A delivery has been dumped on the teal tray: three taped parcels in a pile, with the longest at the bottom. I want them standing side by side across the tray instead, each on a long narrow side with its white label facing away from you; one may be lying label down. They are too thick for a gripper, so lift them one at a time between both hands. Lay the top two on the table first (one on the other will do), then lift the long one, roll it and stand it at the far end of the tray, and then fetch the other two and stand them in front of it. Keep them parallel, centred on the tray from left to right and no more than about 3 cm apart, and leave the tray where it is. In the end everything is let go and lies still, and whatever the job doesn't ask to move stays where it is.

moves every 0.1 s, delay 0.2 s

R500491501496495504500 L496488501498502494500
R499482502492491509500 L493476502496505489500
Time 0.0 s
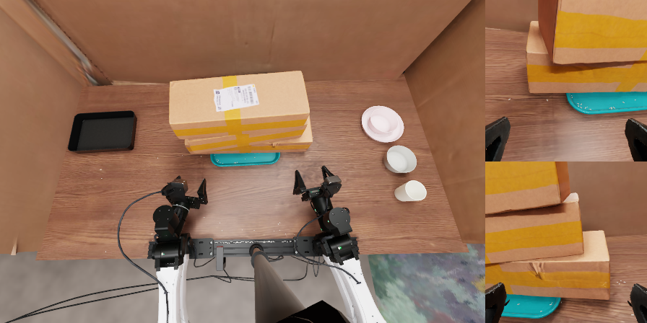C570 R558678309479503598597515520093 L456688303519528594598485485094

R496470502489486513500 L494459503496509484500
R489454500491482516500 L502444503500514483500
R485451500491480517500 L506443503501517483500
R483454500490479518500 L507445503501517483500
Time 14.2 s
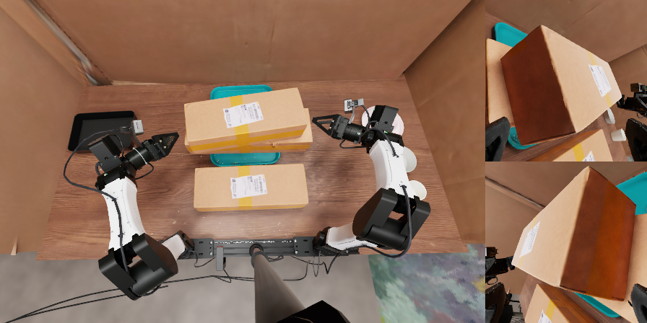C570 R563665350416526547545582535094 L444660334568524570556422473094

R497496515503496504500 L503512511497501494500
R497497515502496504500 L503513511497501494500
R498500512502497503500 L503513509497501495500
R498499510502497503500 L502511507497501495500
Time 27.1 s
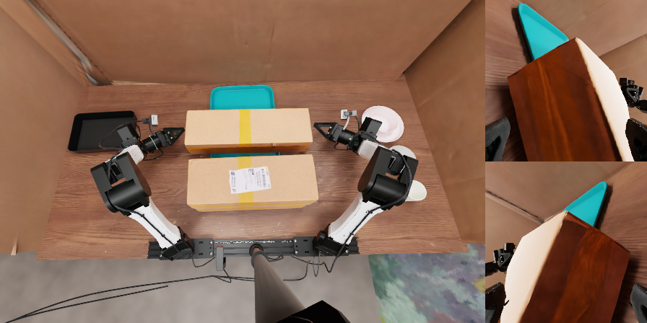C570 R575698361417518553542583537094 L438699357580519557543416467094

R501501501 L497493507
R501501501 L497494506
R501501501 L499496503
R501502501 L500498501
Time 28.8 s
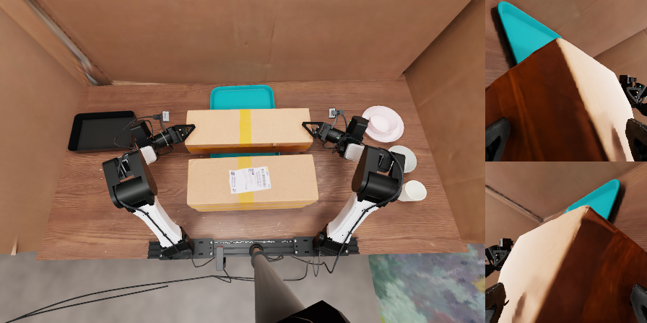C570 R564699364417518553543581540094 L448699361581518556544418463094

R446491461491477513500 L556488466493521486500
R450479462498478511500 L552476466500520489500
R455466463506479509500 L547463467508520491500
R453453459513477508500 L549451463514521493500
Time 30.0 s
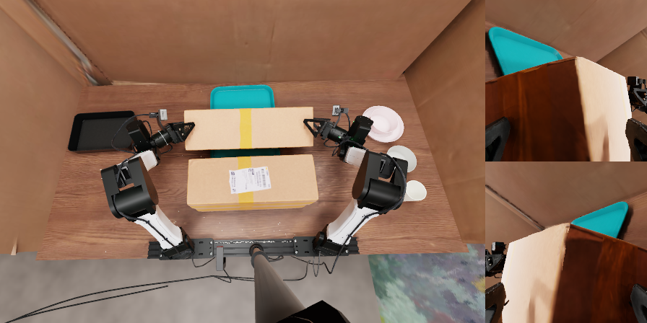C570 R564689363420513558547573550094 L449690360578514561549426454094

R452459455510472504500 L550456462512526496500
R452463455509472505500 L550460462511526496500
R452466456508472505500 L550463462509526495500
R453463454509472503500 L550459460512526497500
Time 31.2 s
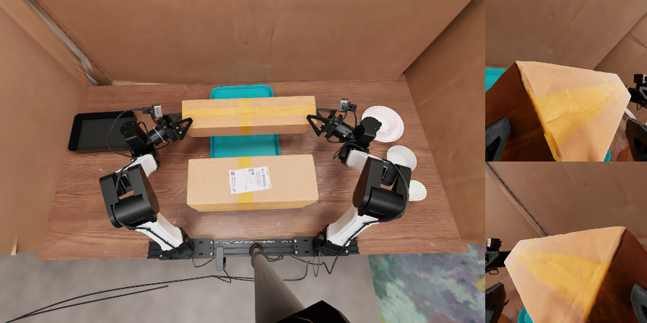C570 R564674362420500560550556566094 L449675359577503564553440440094

R451482460502469498500 L552469464509530501500
R451481459504469497500 L552470464509530502500
R451481459505469497500 L552475464506530502500
R451481459505469497500 L552476464506530502500
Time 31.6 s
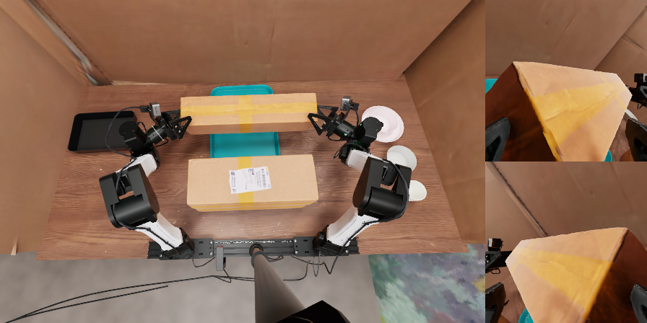C570 R563671362420498559549555568094 L449672359577500564553444436094

R451482459505469497500 L553474464508530502500
R451483459505469496500 L552473464509530503500
R451484460504469496500 L552474464508530502500
R451483460505469496500 L553475464508530502500
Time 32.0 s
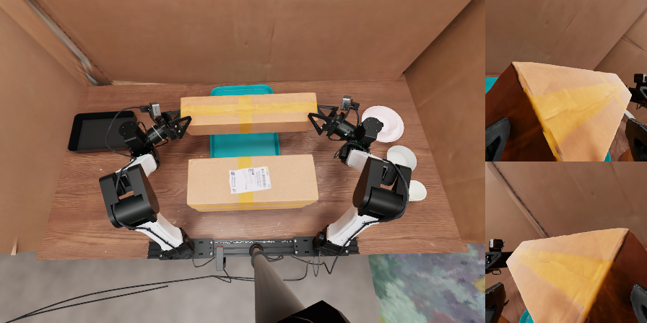C570 R563670362420497559549555568094 L449672359577500564552443437094

R451480459507469496500 L553475464507530502500
R451479459507469496500 L552480464505529502500
R451479459507469496500 L553480464505529503500
R451479459507469496500 L553479464506529503500
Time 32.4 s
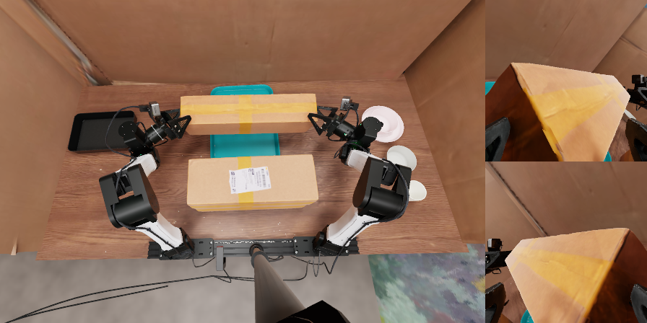C570 R564671362420498559548557567094 L449671359577499564552444436094

R450479459507469496500 L553476464508529503500
R450479459507469496500 L552472464510529503500
R450479459507469496500 L553473464510529503500
R450479460507469496500 L553474464509529503500
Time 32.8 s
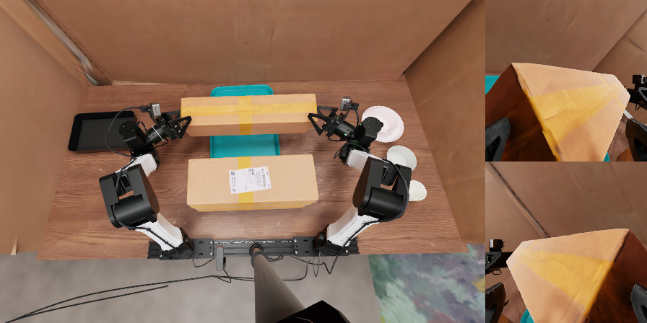C570 R564671362420498559548556567094 L449673359577500564552442438094

R451479460507469496500 L553475464508529503500
R451478460507469496500 L552475464508529503500
R451478460507469496500 L553474464508529503500
R451477460508469496500 L553474464509529502500
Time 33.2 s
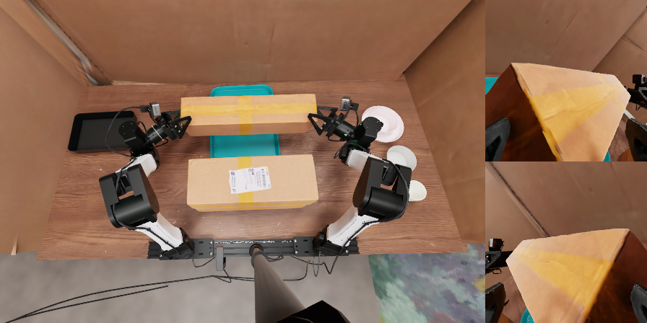C570 R564672362419499559548557567094 L449673359577500564552442437094

R450476460508469497500 L552472464509529502500
R451476460508469497500 L552475464507529502500
R451479460506470497500 L553480464504529502500
R451481460505470497500 L553479464505529502500
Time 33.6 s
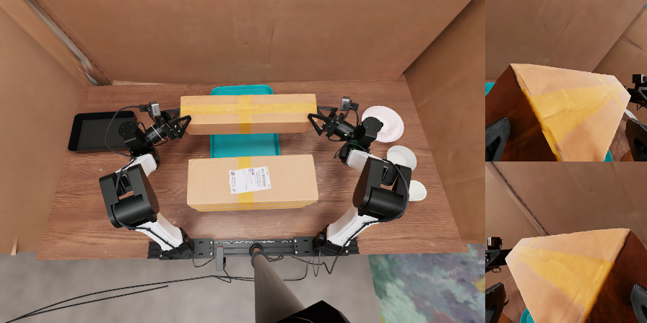C570 R563671361419498559548555568094 L449671359577499564553445435094

R451481460506470496500 L553477464507529503500
R451482460506470496500 L553476464507529503500
R451481460506470496500 L553476464508529503500
R451481460506470496500 L553473464509529503500
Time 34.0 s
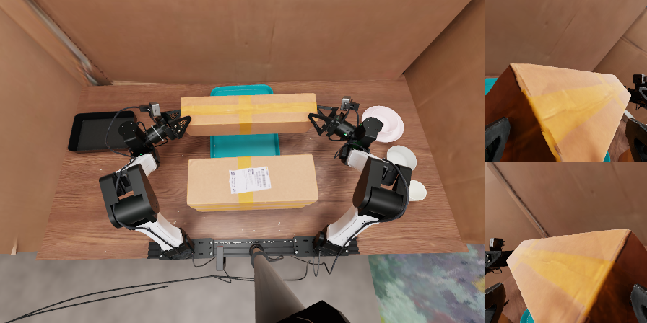C570 R564671361419498559548556568094 L449673359577500564552442438094

R451481460506470496500 L553473464509529503500
R451479460507470496500 L553472464510529503500
R451478460507470497500 L553472464510529503500
R451478460507470497500 L553473464509529503500
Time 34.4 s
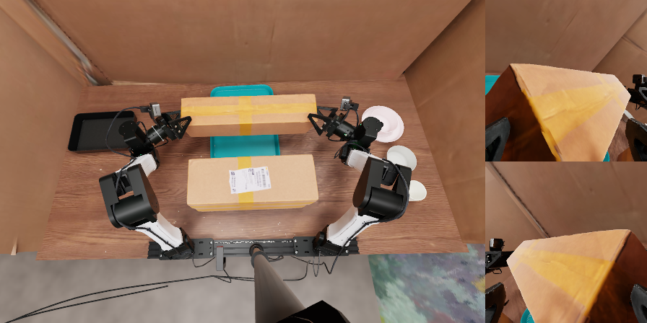C570 R564672361419499559548556567094 L449673359577501564552442438094

R451480460506470497500 L553474464508529502500
R451483461505470496500 L553474464508529502500
R451483461505470496500 L553474464508529502500
R451482460505470496500 L553476464507529502500
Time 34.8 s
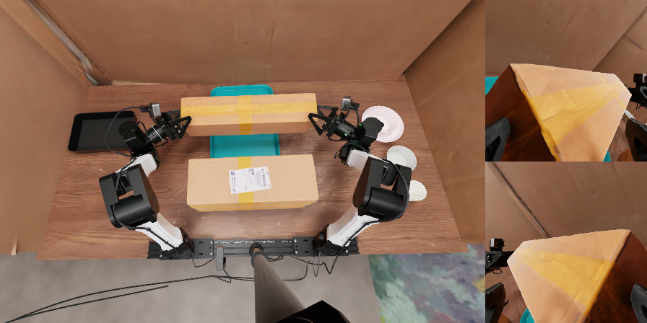C570 R563671361419498559548555568094 L449672359577500564552443437094

R451479460507470496500 L553477464507529503500
R451478460507470496500 L553478464506529503500
R451477460508470497500 L553477464507529503500
R450476460508470497500 L553473464510529503500
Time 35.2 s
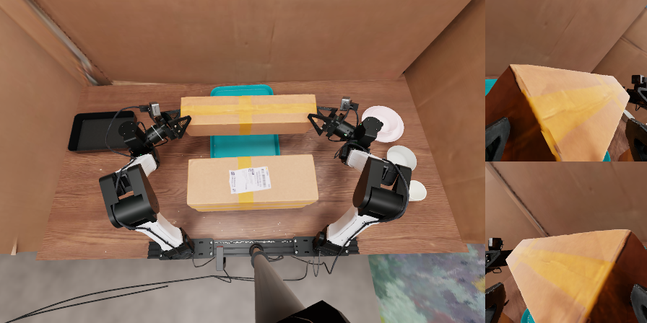C570 R564672361419499559548557567094 L449672359577500564552442437094

R451479460506470497500 L553472464510529503500
R451483461504470497500 L553473464509529503500
R451483461504470497500 L552475464508529502500
R451483461504470497500 L553475464508529502500
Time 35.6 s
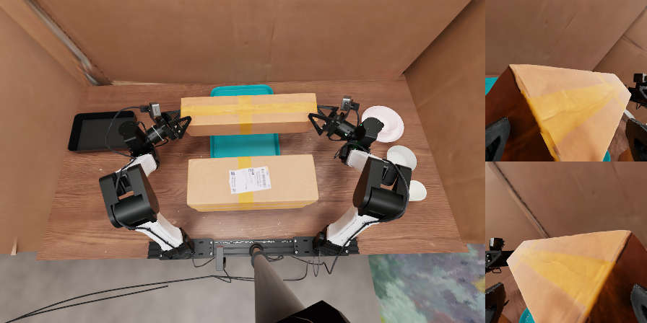C570 R564670361419497559548554569094 L449672359577500564552443437094

R451483461504470496500 L553476464507529502500
R451483461504470496500 L552480464505529502500
R451481460506470496500 L553479464505529502500
R450476460509470496500 L553479464506529502500
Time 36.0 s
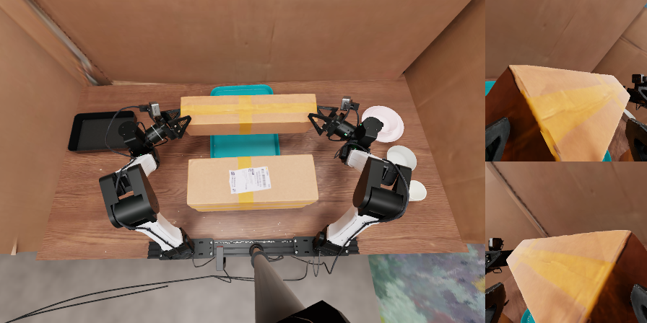C570 R564672361419499559548557567094 L449671359577499563552444435094

R450476460509470496500 L552479464506529503500
R450476460509470496500 L553480464505529503500
R450476460509470496500 L553479464506529503500
R450476460509470496500 L553473465510529503500
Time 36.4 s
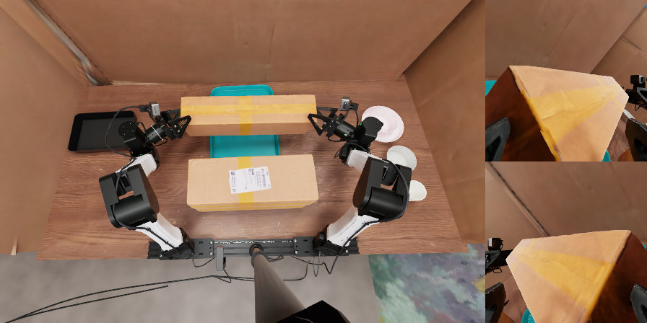C570 R564672361419499559548558566094 L449672359577500563552443437094

R450476460509470496500 L553472465510529503500
R450476460509470496500 L553473465509529503500
R450477460509470496500 L553475465508529502500
R447480474511469496500 L550478478510529503500
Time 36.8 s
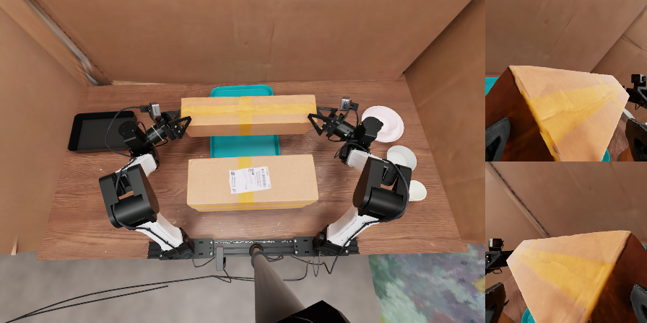C570 R564672361419499559548557566094 L449672359577500563552443436094

R444483488513469496500 L547483492512529503500
R444488488510470496500 L547488492509528503500
R442495493506471497500 L546495497506527503500
R441495499508472497500 L546495503506526503500
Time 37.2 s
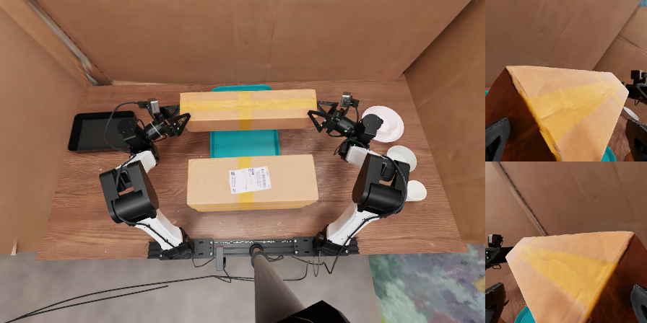C570 R563670365418496557548550572094 L448670362579496562552450431094

R441491500509472496500 L546491504509525504500
R441490503508474496500 L548490507509524504500
R441487507509476496500 L549487511509523504500
R442486507509477496500 L550486511509522504500
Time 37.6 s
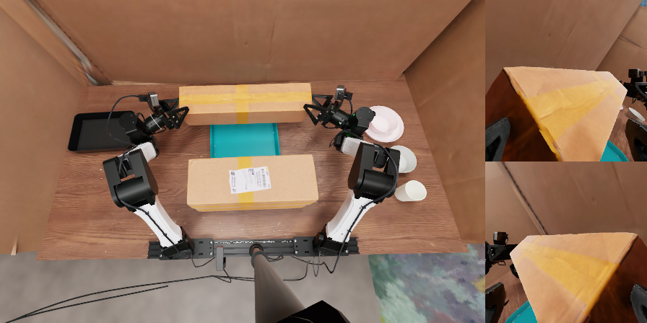C570 R561672376416493553544547576094 L445673372580494560550452428094

R441489509509478497500 L550488512509521504500
R440491511509479497500 L550489516509520504500
R441491505507480497500 L551488511508519504500
R449498499504483497500 L546497505504516502500
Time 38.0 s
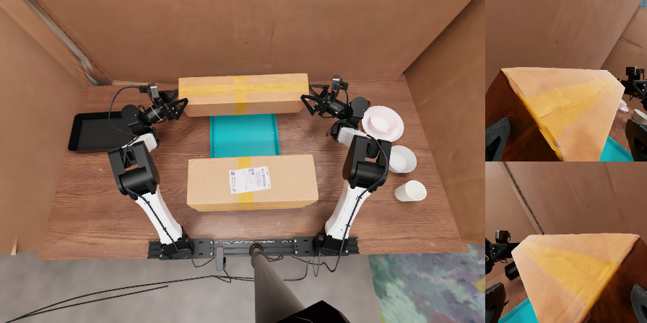C570 R559673386415490552543542580094 L444674382581491558549456425094

R457504496501485498500 L540504502501513501500
R455509497500484498500 L542510503500514501500
R453512498499483498500 L544511505499514501500
R452513501497483498500 L544513508497514501500
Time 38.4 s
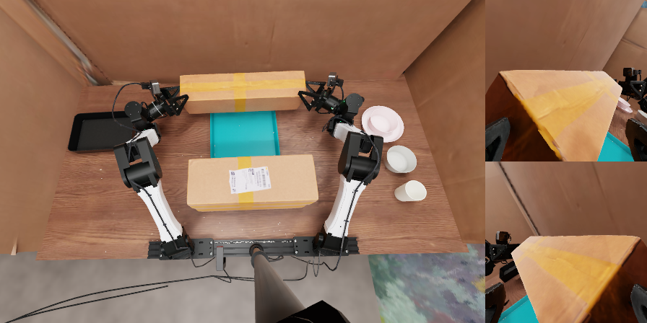C570 R559678393415490552543543579094 L443678388581490558548455425094

R452519503495483499500 L544519510495514500500
R466516502496488499500 L530516508496510500500
R480513501496492499500 L516512505497506500500
R485512498496494500500 L512510502497504499500
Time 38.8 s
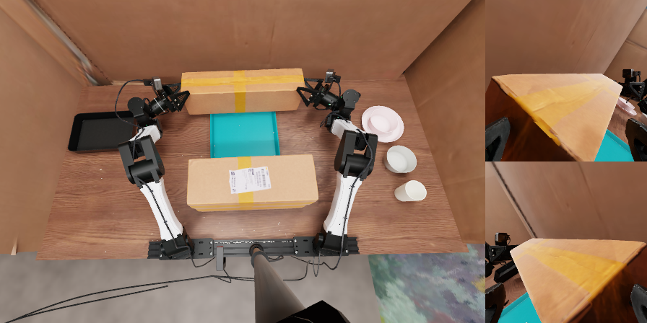C570 R559681400415489552543544579094 L443681395581490558548455425094

R499511498497496500500 L499508500497502499500
R513509498497498500500 L485506500497500499500
R514508498497498500500 L484505499
R521502488494499500500 L479500489495498498500
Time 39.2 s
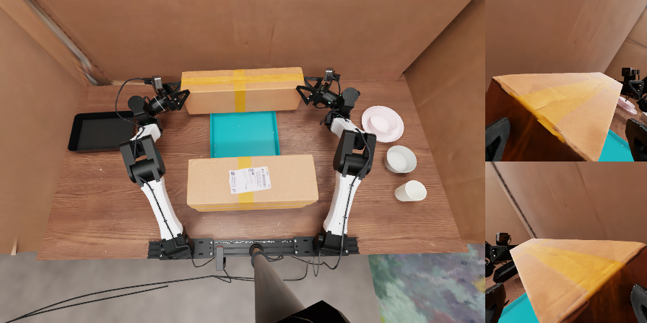C570 R559682401415490551542544579094 L443682396582490556547455424094

R529497478491500501500 L473496479492496498500
R528496479492501501500 L474495480492496498500
R521484470492502501500 L484480472494495499500
R510475462491503500500 L497468464495495500500
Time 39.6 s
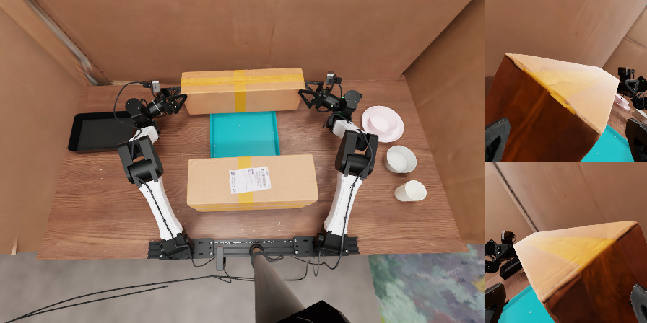C570 R564686397414493551541551576094 L437688391582494556544445429094

R505471456490503500500 L503466459494495501500
R506469454493503498500 L504467458495494502500
R508475454493504498500 L501473456496493503500
R508480454493504498500 L499478457495493503500
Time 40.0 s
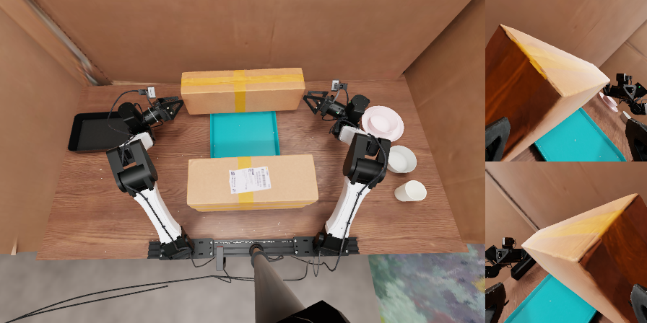C570 R564683387415499553541563567094 L439683381581499558543435438094

R507483453493504498500 L499480458494492503500
R507483452493504497500 L500481458495492504500
R507483454494504497500 L500482459496493505500
R506482454495505496500 L500484459495493505500
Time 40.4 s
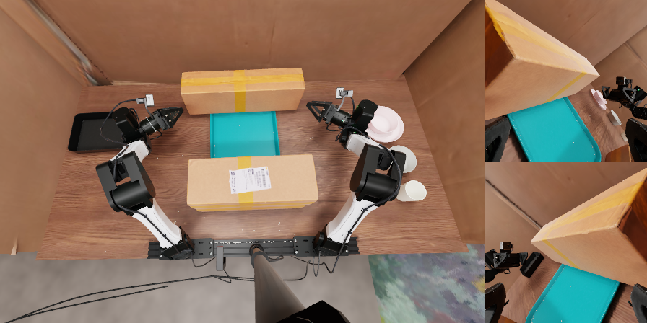C570 R565679373417507555542572555094 L441678367580506560543425449094

R506484453494505497500 L500486458495492506500
R506487455494505496500 L501488459495493506500
R506488456494505496500 L501489458495493506500
R506490455494505495500 L501491457494493506500
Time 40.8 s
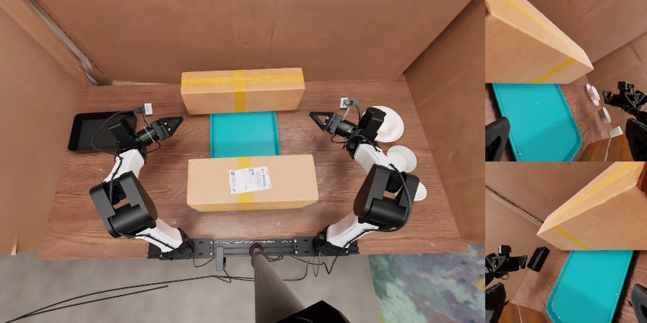C570 R565674359419515556543580542094 L443674354578513561544419462094

R506492457494505495500 L501493459494493506500
R506492456495505495500 L502493459494494507500
R505494455494504495500 L503496457492494506500
R504495457494504495500 L502498458493495507500
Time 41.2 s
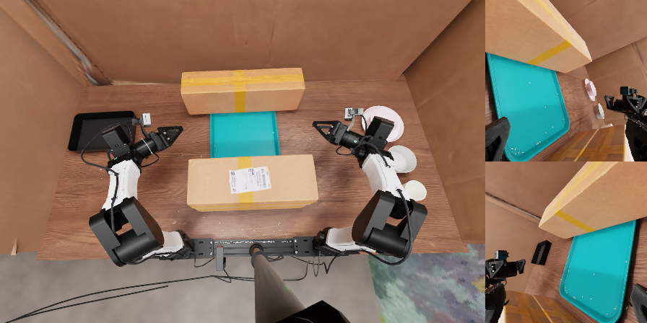C570 R565671345421523557545585528094 L445670340575521562545415474094

R504495457495504494500 L502499458493495507500
R504496456494504494500 L503500457492495507500
R504496459495503494500 L503500460493496507500
R504499460495503493500 L503503459492496509500
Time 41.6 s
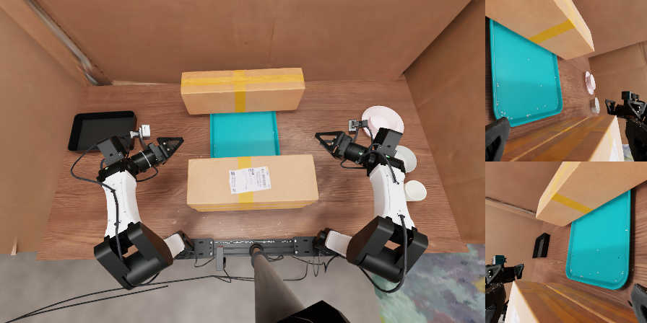C570 R565669329424534555547588511094 L448667325573532561546411491094

R504500459494503492500 L503507458490496509500
R504499462496503491500 L502508461492496510500
R504501463496502489500 L501511461491496511500
R503505465495502489500 L502515462490497511500
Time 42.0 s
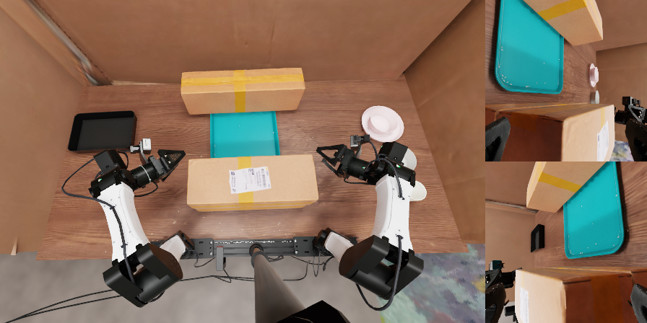C570 R565669315426543552548587496094 L450666312570541558548412505094

R503507468495502489500 L502518465489497510500
R503506475496501491500 L501517472492498509500
R501508478496501492500 L501518475492498508500
R501509481496502493500 L501518477492498508500
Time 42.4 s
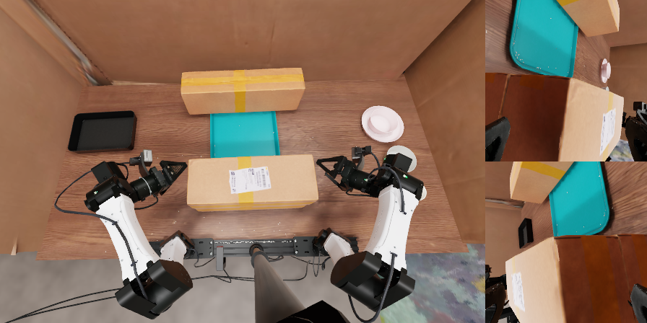C570 R565670306431552549554583488094 L451667303566551556553416514094

R500508481496502494500 L502517478492498507500
R499509482495502496500 L501516480493498506500
R499510483495502497500 L501515482493498505500
R499510484495502498500 L501515483494498505500
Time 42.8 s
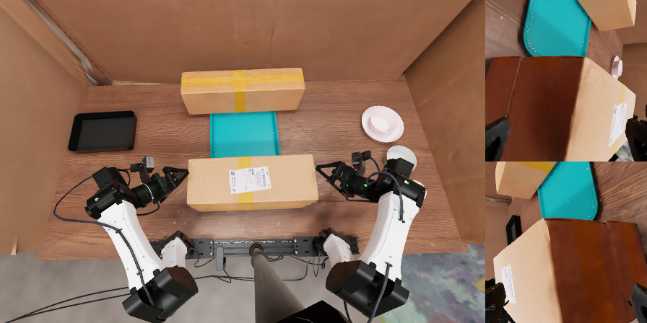C570 R565671302435560547561578484094 L452670298562558553558421520094

R498511484495503498500 L502515484494498505500
R498511484495503498500 L502514483494497504500
R498509485495503499500 L502513485494497503500
R498508488496502500500 L502512488494498502500
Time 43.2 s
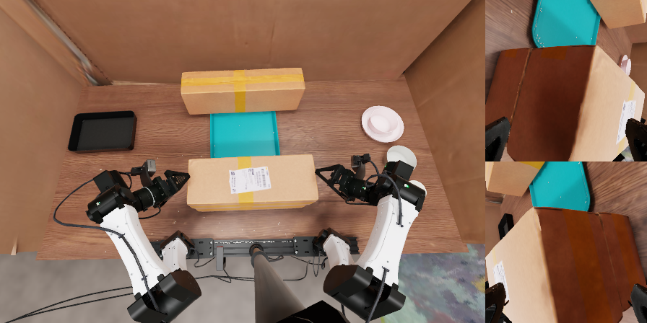C570 R565672299438564546563575481094 L452671295559562552561424523094

R499508491497502501500 L501511490495498501500
R498507492497502502500 L501511491496498500500
R498506492497502502500 L502510491496498500500
R498506492497502502500 L502510491496499500500
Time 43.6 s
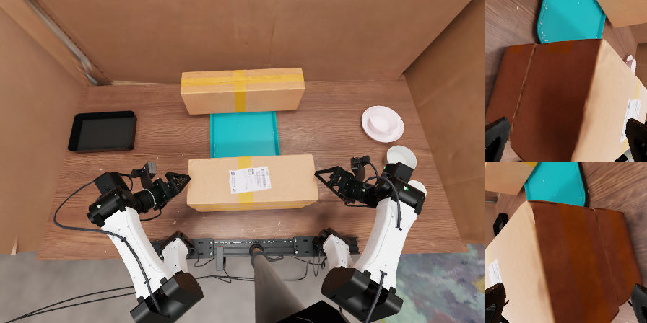C570 R565673298439565546564574480094 L452671294557564551562425525094

R498504494 L501507494497499501500
R499502497 L500504496
R499501498 L500502498
hold
